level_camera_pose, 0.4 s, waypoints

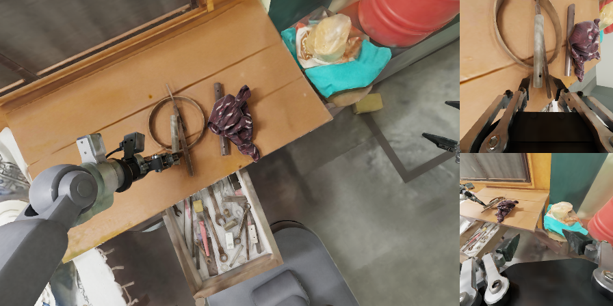R 427 536 163, -62 60 51, 65 1 76, 88. L -147 702 111, 44 83 35, 86 -50 8, 36. Camera 751, 0 99 17, 100 0 0
R607634291438560551565501576088 L463676278544583535586450508036

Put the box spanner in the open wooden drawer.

L463676278545583534586450508000
